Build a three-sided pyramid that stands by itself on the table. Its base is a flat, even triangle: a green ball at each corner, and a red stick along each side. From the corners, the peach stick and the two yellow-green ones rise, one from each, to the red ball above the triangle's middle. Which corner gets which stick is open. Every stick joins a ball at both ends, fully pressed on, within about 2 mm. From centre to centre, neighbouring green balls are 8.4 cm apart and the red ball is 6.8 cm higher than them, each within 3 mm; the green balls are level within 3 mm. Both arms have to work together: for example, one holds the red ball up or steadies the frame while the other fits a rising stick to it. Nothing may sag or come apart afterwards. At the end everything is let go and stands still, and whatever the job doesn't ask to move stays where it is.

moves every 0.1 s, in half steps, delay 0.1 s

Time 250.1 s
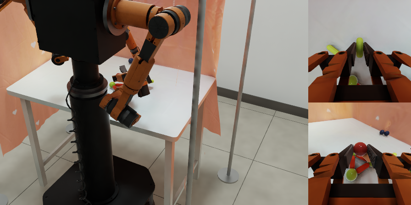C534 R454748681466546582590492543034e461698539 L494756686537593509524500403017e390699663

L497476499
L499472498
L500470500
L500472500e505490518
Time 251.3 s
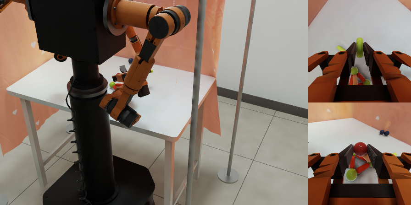C534 R454748681466546582590492543034e461698539 L493742686536593509523500403017e392695668

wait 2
L498504501497500499500e494502501
L495514507494500492500e475512500
L488522515492500484500e447526499
L476530527491496478500e423536495
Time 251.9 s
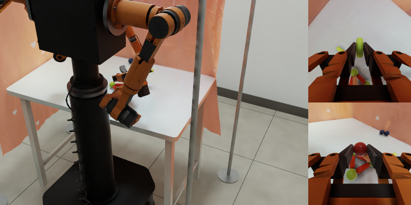C534 R454748681466546582590492543034e461698539 L493744687542590506523495403017e386698667

L467528540490494472500e400540492
L456520557494492467500e385538488
L440508575499490464500e372534484
L426492587505488463500e365526481
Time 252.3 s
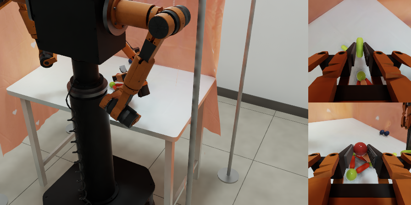C534 R454748681466546582590492543034e461698539 L484747699563578505525485404017e364705665

L414474595511486465500e364516479
L406458597517486468500e369504479
L405444593521486471500e376496480
L410438582523488474500e392490480
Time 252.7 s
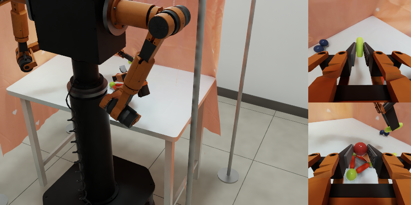C534 R454748681466546582590492543034e461698539 L466737719579558520532490406017e339707661

L423440563521492480500e412486483
L440452545518494486500e435486489
L466470525510496493500e462490493
L487490509e486496499
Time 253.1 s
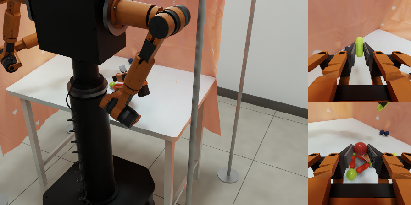C534 R454748681466546582590492543034e461698539 L454727730583546530535498407017e324705659

hold
hold
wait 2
L500506496e496502493
L495518482503500496500e489506474
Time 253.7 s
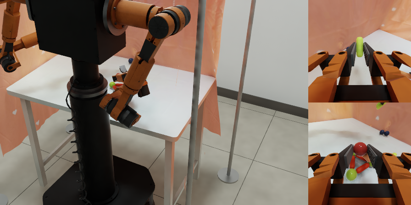C534 R454748681466546582590492543034e461698539 L453727730584546530535498406017e322705657

L490536464504500495500e477508451
L483554446505500493500e469508433
L475562427507500492500e461506414
L467568411507498492500e454500400
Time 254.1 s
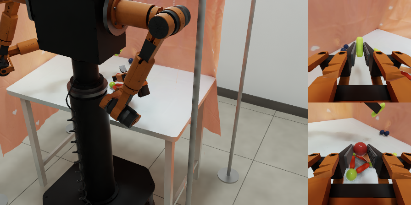C534 R454748681466546582590492543034e461698539 L450736719586539533535501406017e316705645

L460564399509496491500e450492393
L452558387509496491500e447484388
L445548380510498493500e449474387
L442536381510496493500e452466392
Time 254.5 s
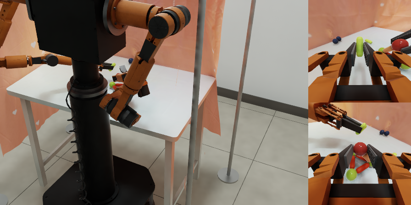C534 R454748681466546582590492543034e461698539 L441748697587531537537507407017e306703623

L442524386507494492500e455460402
L447514395505494493500e460460412
L454504409510498497500e471462427
L464500433505496497500e476468447
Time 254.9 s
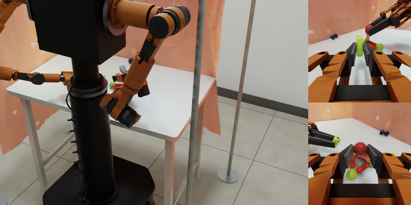C534 R454748681466546582590492543034e461698539 L430751676587524542541510409017e298696606

L479500461e487480471
L492500484e494492489
hold
hold
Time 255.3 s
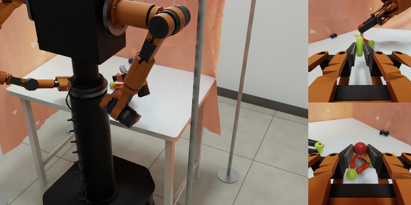C534 R454748681466546582590492543034e461698539 L427751670587524543542511410017e297693600

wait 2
L511504499503498496500e514508497
L543512491502490487500e550528483
L581516482505480479500e597548469
L609508479507474474500e632556462
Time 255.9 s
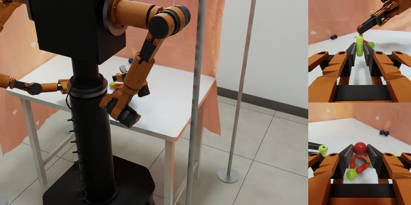C534 R454748681466546582590492543034e461698539 L435753668585515550549510413017e307698597

L618494476507472474500e643550467
L606484478505476479500e629536479
L570484488501484486500e585520489
L529490496501494493500e537508496
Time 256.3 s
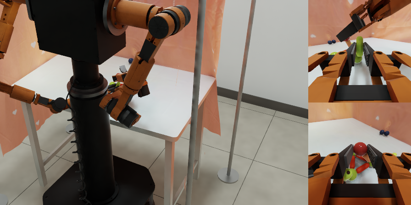C534 R454748681466546582590492543034e461698539 L456751663577501564564504423017e329705592

L507498501
hold
hold
hold
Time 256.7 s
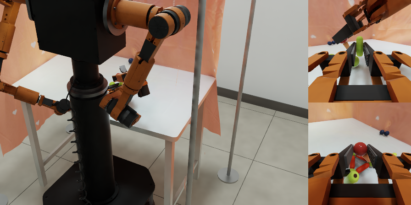C534 R454748681466546582590492543034e461698539 L457751664577500564564504423017e332706592

hold
L500498513e502502504
L501498536e503506514
L502498542e501508520
L501498522e501504511
L500500504
